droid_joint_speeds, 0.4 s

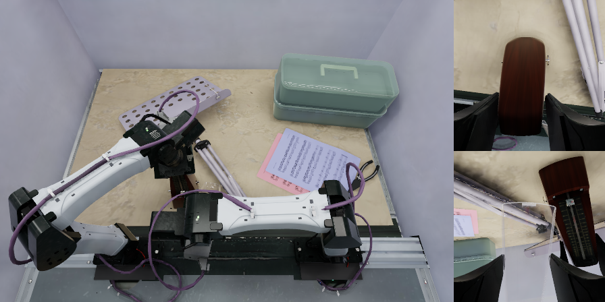R joints 90 109 100 -79 28 -83, 117 52 185, 46 2 -89, 13 99 9, 60. L joints -43 78 71 -69 -17 -50, 200 146 164, 36 5 -93, 14 -99 0, 55. Camera -110 11 854, 48 -1 -88, -1 -100 1

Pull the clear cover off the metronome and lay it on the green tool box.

[-0.15, -0.49, -0.34, 0.01, -0.05, 0.49, 0.78, 0.00, 0.01, 0.04, -0.04, 0.00, 0.01, 0.00]
